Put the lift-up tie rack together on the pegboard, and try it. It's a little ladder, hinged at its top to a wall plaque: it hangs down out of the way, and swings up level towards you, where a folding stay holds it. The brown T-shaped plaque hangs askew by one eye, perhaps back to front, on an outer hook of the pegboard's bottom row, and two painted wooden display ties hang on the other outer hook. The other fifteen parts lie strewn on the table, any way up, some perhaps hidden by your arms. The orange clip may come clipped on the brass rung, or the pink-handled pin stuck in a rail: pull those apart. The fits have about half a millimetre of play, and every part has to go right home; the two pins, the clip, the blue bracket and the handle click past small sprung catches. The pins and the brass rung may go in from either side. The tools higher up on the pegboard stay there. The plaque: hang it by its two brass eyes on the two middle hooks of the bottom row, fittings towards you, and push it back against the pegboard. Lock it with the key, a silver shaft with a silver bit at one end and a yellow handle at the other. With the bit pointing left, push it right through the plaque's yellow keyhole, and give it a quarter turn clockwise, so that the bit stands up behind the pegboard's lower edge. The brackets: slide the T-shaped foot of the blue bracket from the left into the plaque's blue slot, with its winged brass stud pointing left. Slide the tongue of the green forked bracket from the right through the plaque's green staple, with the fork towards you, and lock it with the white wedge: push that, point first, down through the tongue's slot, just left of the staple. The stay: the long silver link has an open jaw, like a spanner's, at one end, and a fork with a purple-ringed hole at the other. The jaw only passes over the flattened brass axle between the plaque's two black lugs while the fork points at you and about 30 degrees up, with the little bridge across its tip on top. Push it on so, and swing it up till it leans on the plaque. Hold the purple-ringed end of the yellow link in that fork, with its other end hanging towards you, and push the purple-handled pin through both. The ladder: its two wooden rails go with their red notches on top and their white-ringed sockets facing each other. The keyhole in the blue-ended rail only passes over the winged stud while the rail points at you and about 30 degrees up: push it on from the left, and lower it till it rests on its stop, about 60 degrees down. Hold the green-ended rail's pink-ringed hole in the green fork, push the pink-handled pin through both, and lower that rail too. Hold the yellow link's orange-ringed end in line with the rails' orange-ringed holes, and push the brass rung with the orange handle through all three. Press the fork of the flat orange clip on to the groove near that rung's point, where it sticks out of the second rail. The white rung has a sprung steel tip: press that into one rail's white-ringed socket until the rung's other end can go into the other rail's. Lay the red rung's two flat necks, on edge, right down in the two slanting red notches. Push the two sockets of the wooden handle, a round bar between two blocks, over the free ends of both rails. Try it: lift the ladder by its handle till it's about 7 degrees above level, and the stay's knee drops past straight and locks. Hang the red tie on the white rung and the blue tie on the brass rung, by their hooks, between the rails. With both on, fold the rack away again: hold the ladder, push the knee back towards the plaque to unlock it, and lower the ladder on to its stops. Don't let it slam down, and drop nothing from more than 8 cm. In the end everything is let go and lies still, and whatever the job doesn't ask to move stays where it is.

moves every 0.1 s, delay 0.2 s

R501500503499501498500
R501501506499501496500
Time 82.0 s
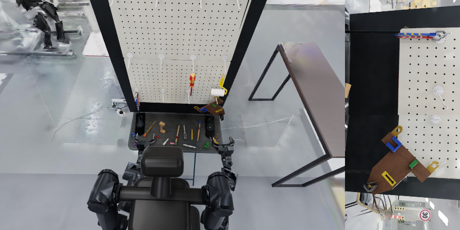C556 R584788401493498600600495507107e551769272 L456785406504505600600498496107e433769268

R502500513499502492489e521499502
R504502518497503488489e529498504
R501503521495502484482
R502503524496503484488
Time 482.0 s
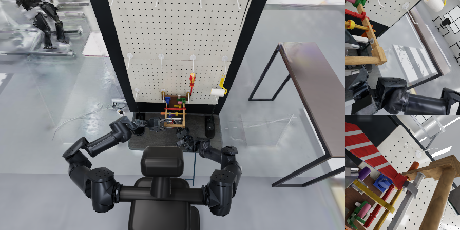C556 R506777425450463578573433515000e575746333 L499750398588542522499548412031e384733331

R501499502
R501499502
R501499501
R501498501
R501498501
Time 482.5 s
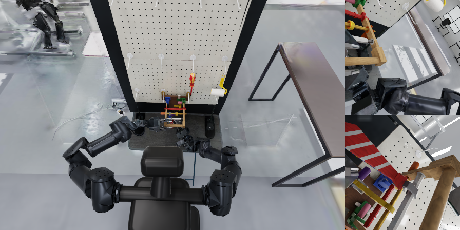C556 R506777425450463578573433515000e575746333 L499750398588542522499548412031e384733331

R501499501
R501499502
R501499502 L504502501
R501499502 L508504502
R501499501 L512507503
R501498501 L512508504500499501500
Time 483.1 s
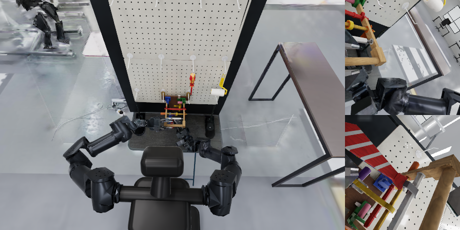C556 R506777425450463579573433515000e575746333 L500751398588542522498548412031e386734332

R501498501 L512508503
R501499501 L509505503
R501499502 L507505503
R501499502 L506504503
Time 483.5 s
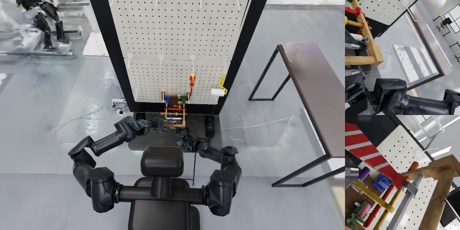C556 R506777425450463578573433515000e575746333 L505753399588543522498548412031e389736334

R501499501 L506504502
L505504503
R500498501 L503503502
R500498501 L503502502
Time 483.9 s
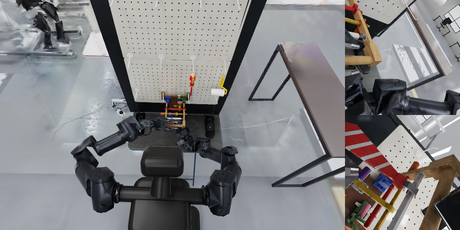C556 R506777425450463579573433515000e575746333 L508755400588543522498548412031e391737335

R501499501 L503502502
R501499502 L502502501
R501499502
R501499501 L500500501501500500469
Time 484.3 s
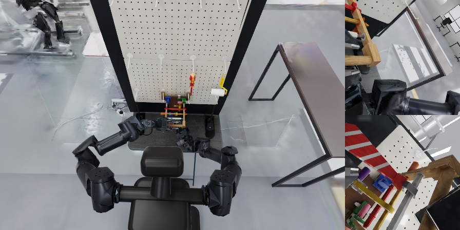C556 R506777425450463579573433515000e575746333 L509756400588543522498548412031e392737336

R501498501 L500500501501500500469
R501498501 L500500500500500500480
R501499501 L499500501500499500486
R501499502 L499500501500499500486
